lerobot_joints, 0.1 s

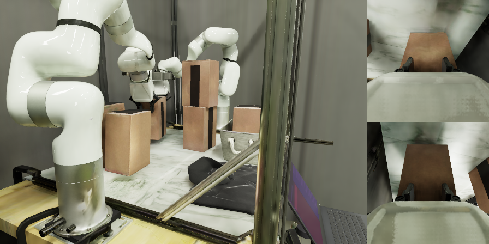R joints -54 -13 -37 48 48 -104, 276 -207 183, -16 56 -81, -96 -26 1, 50. L joints 24 15 -69 -9 31 14, 233 -45 182, 10 -38 -92, 97 26 -1, 51. Camera -413 853 330, 44 -88 -19, -90 -44 0
{"right_j1.pos": -53.9, "right_j2.pos": -13.3, "right_j3.pos": -36.6, "right_j4.pos": 48.0, "right_j5.pos": 47.9, "right_j6.pos": -103.6, "right_grip.pos": 56, "left_j1.pos": 23.6, "left_j2.pos": 14.9, "left_j3.pos": -69.0, "left_j4.pos": -8.9, "left_j5.pos": 30.8, "left_j6.pos": 14.3, "left_grip.pos": 57}

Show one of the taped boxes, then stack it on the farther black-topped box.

{"right_j1.pos": -55.6, "right_j2.pos": -12.2, "right_j3.pos": -40.7, "right_j4.pos": 47.1, "right_j5.pos": 53.3, "right_j6.pos": -106.1, "right_grip.pos": 56, "left_j1.pos": 22.5, "left_j2.pos": 11.7, "left_j3.pos": -66.8, "left_j4.pos": -5.1, "left_j5.pos": 29.5, "left_j6.pos": 6.4, "left_grip.pos": 56}
